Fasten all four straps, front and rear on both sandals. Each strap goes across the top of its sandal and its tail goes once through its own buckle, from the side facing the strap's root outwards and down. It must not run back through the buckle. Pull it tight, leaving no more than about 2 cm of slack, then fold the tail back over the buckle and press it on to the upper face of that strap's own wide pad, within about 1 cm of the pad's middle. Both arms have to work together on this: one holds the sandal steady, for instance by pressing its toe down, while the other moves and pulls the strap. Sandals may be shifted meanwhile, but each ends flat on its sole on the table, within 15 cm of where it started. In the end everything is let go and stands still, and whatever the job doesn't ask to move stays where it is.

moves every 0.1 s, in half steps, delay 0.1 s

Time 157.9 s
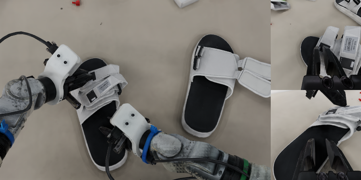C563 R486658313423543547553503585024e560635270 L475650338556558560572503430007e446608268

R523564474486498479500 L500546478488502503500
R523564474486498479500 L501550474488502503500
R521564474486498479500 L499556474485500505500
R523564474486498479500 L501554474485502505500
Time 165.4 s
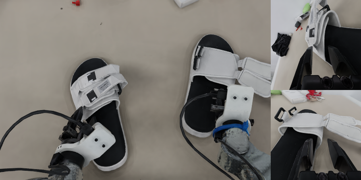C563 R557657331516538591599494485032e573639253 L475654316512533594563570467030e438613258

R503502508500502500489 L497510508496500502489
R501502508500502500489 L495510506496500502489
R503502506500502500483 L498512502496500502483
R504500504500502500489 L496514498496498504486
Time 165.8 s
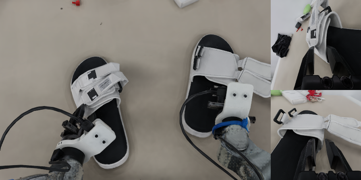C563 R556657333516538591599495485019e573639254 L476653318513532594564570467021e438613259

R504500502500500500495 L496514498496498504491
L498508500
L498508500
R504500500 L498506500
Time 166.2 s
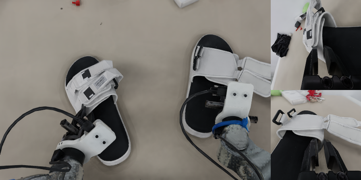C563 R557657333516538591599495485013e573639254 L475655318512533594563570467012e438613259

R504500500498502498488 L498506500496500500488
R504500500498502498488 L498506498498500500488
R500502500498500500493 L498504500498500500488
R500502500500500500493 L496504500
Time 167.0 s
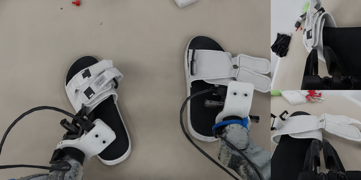C563 R557657333516538591599495485008e572639254 L475655318512533594563570467012e438613258

L498504498
L498504498
L498504498
hold
R480500480500502500493 L471502493498506502490
R458498460500504500493 L445500487498512502490
R439498444500504500493 L429500481500516500490
R431498441500502500493 L431500481502518500490
R435498441500504500493 L431500481502520500490
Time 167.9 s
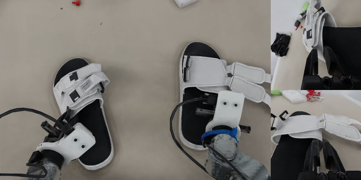C563 R551657327521538590598494480008e570642252 L466655316519534592561570462012e434609252

R437498444 L429500483502520500490
R448498453500502500493 L425500483502518500490
R457498464 L421500482502518502490
R474498477500500500514 L421500482502516504490
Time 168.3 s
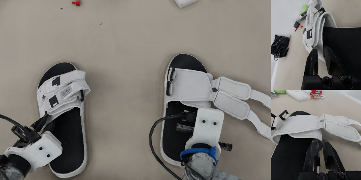C563 R542657318523538590597494477008e565646250 L454655313531533589557569455012e431607245

R483498486e483512488 L425500485502514504490
R491498493502498502496e485510487 L439500488500508504490
R494498497 L449500491500506502490
R496496500502498500507 L452500493500502502490
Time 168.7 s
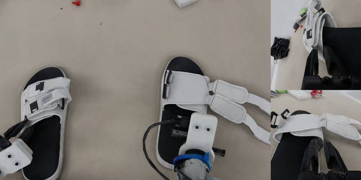C563 R539657316524538589597493477011e562647248 L444655310540533586551569449011e431610244

R496496498500500502511 L458500496502502502490
R496498498500500502507 L460500496502500504490
R494498499 L464500497500500504490
L470502499
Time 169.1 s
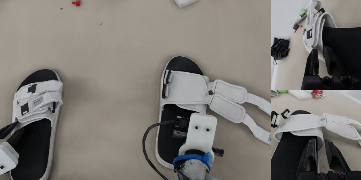C563 R539657316523538589597493477019e562648248 L440655309544532584550569448011e432614245

R498498500502500502513 L472502499
R500498500502500500513e491506491 L472502497500498504490
R500498500500500500507e489506491 L470502497
R504498502 L472502497500498504490
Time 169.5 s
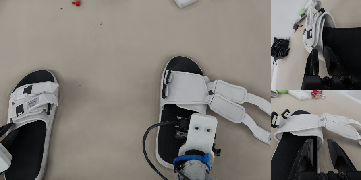C563 R539657315523538590597494477031e561648248 L437655309545533583549569447011e433616245

L476502500500496504508
L480502500500496504500
L482502500500496504514
L486502501500496504509
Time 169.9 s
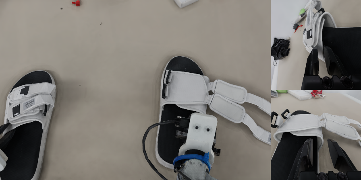C563 R539657316524538589597493477032e561648247 L435655308545533583548569446013e433619245

L492498501
L494502499
L494500499
L496500500
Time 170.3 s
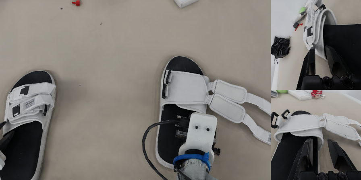C563 R539657316524538589597493477032e560648247 L434655308544533583548570447019e433619245

L496500500500498502512
L498500500500498500512
L500502500500500500507
L502504498
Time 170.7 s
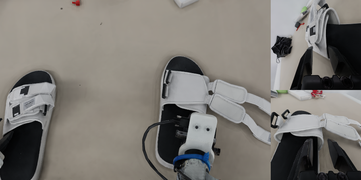C563 R539657316524538589597494477032e560648247 L433654309543532584548571449030e433619245

L502506498
L504506496
L504506496
L504506496
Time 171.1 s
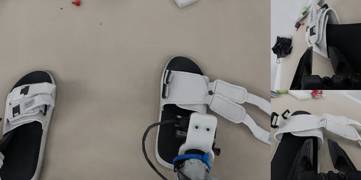C563 R539657316524538589597494477032e560648247 L433654309543532584548571449030e433619245

L502506498
L504506498
L504506498
L504508496
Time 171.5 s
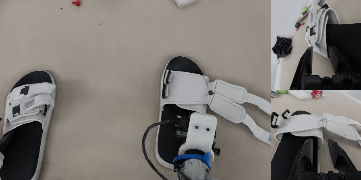C563 R539657316524538589597494477032e560648247 L433654309543532584548571449030e433619245

L502506498
L502504498
R498482482 L496486480
R494462463 L488468463
R498444462501500508500 L499444464496502496500
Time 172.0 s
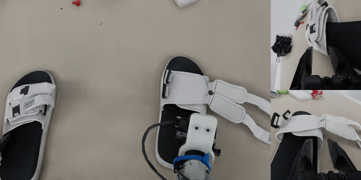C563 R539655314524538590597493477032e560648247 L432654306542536583547570446031e432616244

R505438470501500514500 L516416481503502490500
R519444486501502526500e482508494 L544416500498504482500
R526450499502504538500e480508496 L569424513493506473500
R539466512503508553500 L600442530486506462500
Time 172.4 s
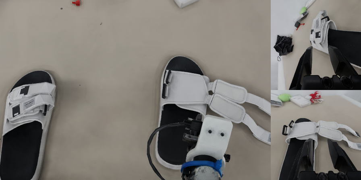C563 R540646310521538590597501476032e560649247 L432644302542539582548567444031e430604239

R540482518504506561500 L615454539480504456500
R542494518505512569500 L632468545477506452500
R544498518507516571500 L634474547475504451500
R549504517505524571500 L636484549478504456500
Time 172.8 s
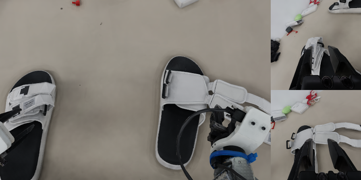C563 R549642313512542590587539470032e558650243 L452638308555539574560543433031e431598239

R551508515505528569500 L638488550480504462500
R553510511504536567500 L634496549485502468500
R556514507502540564500 L632502549488502475500e523548569
R558514506500540562500 L630508549492500477500e533556572
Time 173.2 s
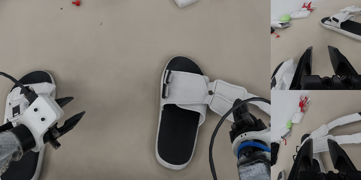C563 R558644315512544589556571457032e555651241 L475642316564539566565517426031e433603249

R558514506500540562500 L627500555496500480500
R534510503500526542500 L623498558496498482500
R512506501500510520500 L619500558496498482500
L572488545501496486500
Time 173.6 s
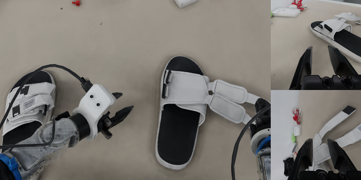C563 R566647315517548586523583449032e551652242 L496649322569539560564504424031e440613261

R494500501 L527474531507494491500
R494500501 L506462521509496493500
R492500501 L515460513511500493500
R494502501 L515460513511500493500
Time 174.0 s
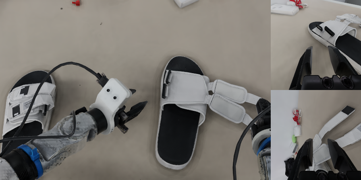C563 R567647315517548586521584449032e551652242 L503653326569540560566499425031e446616266

R494502501 L515458513511500491500
R496502502 L513468507509500493500
L510480503505500494500
L506490501
